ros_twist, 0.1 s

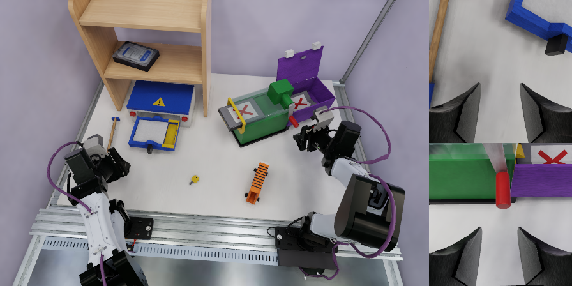R 352 -301 119, 83 41 -38, 45 -90 1, 45. L 195 341 80, 80 -1 -60, 25 -90 34, 47. Camera -180 0 888, 52 2 -85, 6 -100 2

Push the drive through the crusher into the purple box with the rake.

right_twist: {linear: {x: 0.000, y: 0.000, z: 0.000}, angular: {x: 0.00, y: 0.00, z: 0.00}}
right_gripper: {position: 0.045}
left_twist: {linear: {x: -0.047, y: 0.120, z: -0.026}, angular: {x: 0.41, y: 0.19, z: -0.19}}
left_gripper: {position: 0.047}
